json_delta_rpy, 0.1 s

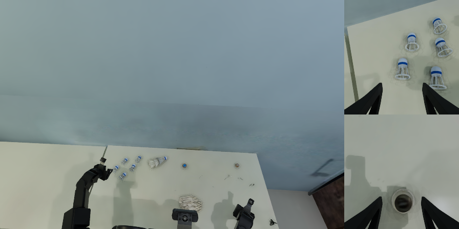R 264 -383 51, 51 -28 -81, -50 -87 -1, 55. L 439 508 102, 67 -24 -70, -34 -94 0, 55. Camera -78 41 1257, 68 5 -73, 8 -100 1

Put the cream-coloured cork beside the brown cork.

{"right": {"position": {"x": -1.1, "y": 0.0, "z": -6.2}, "rotation": {"roll": 0.0, "pitch": 0.2, "yaw": -0.2}, "grip": 0.56}, "left": {"grip": 0.56}}
